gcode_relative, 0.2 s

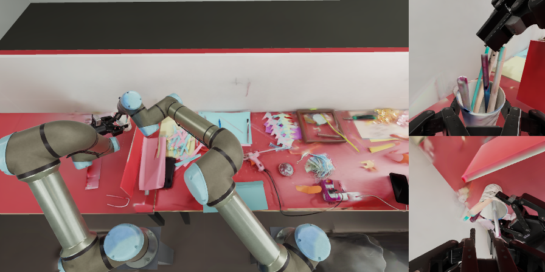R 625 476 161, 44 48 -76, -85 50 -18, 22. L 623 500 58, 62 -67 -40, -73 -68 0, 67. Camera -86 38 1041, 53 1 -85, 0 -100 -1

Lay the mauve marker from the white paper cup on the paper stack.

T1 G91 G1 X-12.7 Y20.9 Z-6.4 A0.7 B-0.6 C1.3 S21.4
T2 G91 G1 X0.0 Y0.0 Z0.0 A0.0 B0.0 C0.0 S27.1
